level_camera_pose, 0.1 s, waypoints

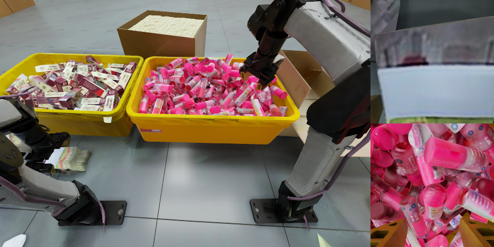R 249 323 466, 7 97 23, 63 14 -76, 49. L -472 508 251, -11 99 -4, -7 3 100, 94. Camera 566, 0 77 64, 100 0 0
R562581367507597523563514424049 L382627313489599496493503600094

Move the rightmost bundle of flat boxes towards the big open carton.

R563587369505598520560513421048 L380630315487599499494500600094
